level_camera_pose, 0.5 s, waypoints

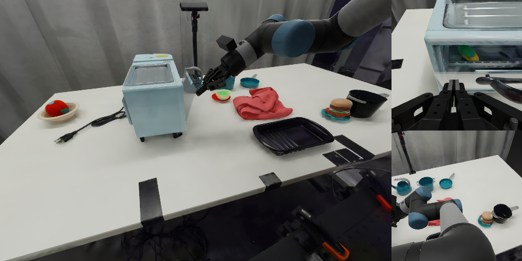R 10 217 512, -80 58 -17, -20 0 98, 1. Camera 379, -2 60 80, 100 3 0
R502554378420558483480500598001

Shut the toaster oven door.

R497552377420557483480500598000
